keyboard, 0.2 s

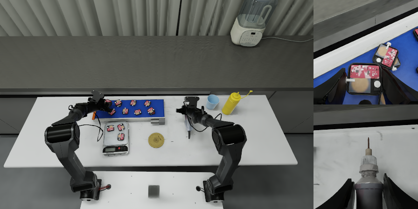R 180 870 576, -14 69 71, 99 13 7, 33. L -305 834 593, 32 67 68, 87 8 -49, 40. Camera 933, 0 82 57, 100 0 0

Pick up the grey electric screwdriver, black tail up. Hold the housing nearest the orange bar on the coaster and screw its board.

R> a6 r4 s10 k6 e3 j4 x25 L> d18 r2 s14 k1 e2 x11
